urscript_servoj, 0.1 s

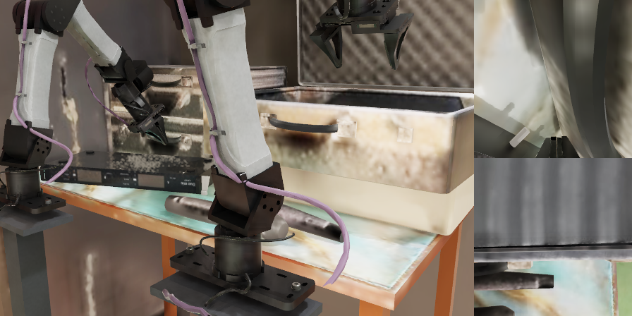R joints -13 75 91 -79 -6 -10, 278 -322 302, 47 0 -88, -2 -100 -1, 90. L joints 13 104 65 -23 22 -69, 424 310 81, 51 -27 -82, 82 -15 56, 0. Camera -444 -614 309, 77 59 -22, 61 -79 0
servoj([-0.2297, 1.3131, 1.5933, -1.3762, -0.1013, -0.1830]) # right
rq_move(0) # right
servoj([0.2321, 1.8186, 1.1430, -0.4058, 0.3911, -1.2032]) # left
rq_move(255) # left

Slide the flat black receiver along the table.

servoj([0.2312, 1.8518, 1.1476, -0.3860, 0.4159, -1.2495]) # left
